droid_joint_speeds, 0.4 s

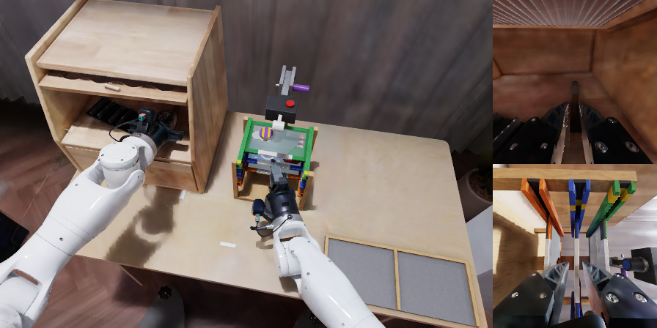R joints -70 -59 37 -82 -48 20 -18, 569 -74 137, 94 33 0, 0 0 100, 22. L joints 63 -54 -59 -86 -48 21 16, 655 232 197, 95 -10 -30, -11 -99 -1, 14. Camera 84 -72 861, 55 9 -83, 15 -99 0

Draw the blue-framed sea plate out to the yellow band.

[0.00, 0.00, 0.00, 0.00, 0.00, 0.00, 0.00, 0.78, -0.01, 0.00, 0.00, 0.01, 0.00, 0.00, 0.00, 1.00]
